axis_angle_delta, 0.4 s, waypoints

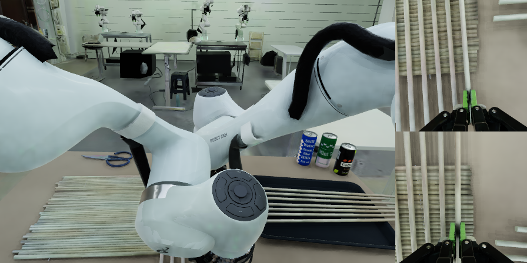R 553 -42 36, 17 1 -98, 7 -100 0, 6. L 284 -62 33, 39 3 -92, 6 -100 0, 6. Camera -89 -15 554, 89 0 -45, 1 -100 2

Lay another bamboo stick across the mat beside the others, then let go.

right position: 0.2 0.0 -0.8; rotation: -0.26 -0.96 0.04 0.2; gripper: 1.7
left position: 0.0 0.0 -0.9; rotation: -0.35 -0.19 0.92 0.3; gripper: 1.7
